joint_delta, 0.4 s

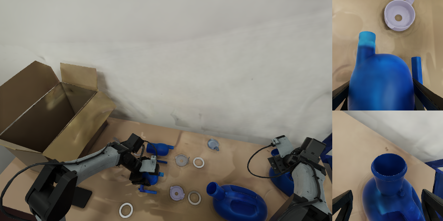R joints -41 89 65 -27 -10 -54, 333 -557 164, 58 -28 -76, 15 -89 44, 86. L joints -32 111 75 -41 31 62, 291 26 69, -11 -54 -83, -99 14 5, 66. Camera -42 -52 864, 69 0 -73, 0 -100 0

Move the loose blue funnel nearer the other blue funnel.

R500500500500500500501 L493547480539536543459
